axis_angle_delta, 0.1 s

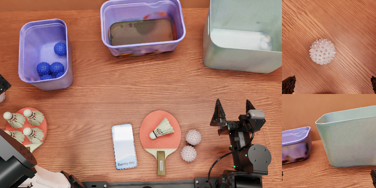R 242 -258 183, 100 0 -3, -1 -99 -16, 93. L 334 532 122, 39 30 -87, 67 -74 4, 82. Camera 20 34 893, 35 -1 -94, -3 -100 0

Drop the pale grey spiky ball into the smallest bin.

right position: 0.0 0.0 0.0; rotation: -0.40 -0.90 0.15 0.1
left position: -0.6 0.5 -1.6; rotation: 0.04 0.97 -0.23 2.1; gripper: 8.2
